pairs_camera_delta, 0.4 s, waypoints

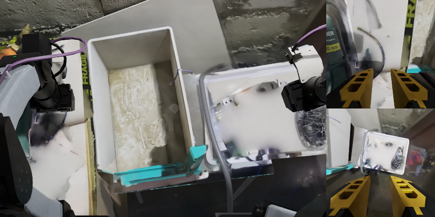R 313 -34 758, 0 3 100, 94 -33 1, 35. L -270 -6 862, -3 29 96, 100 -6 5, 31. Camera 852, -1 -35 -94

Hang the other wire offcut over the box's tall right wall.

R: position x=+0 y=+0 z=+0 rotation rx=+0.0 ry=+0.4 rz=-0.4 grip=+1 | L: position x=+4 y=+7 z=+18 rotation rx=+0.8 ry=-0.3 rz=-0.3 grip=-1
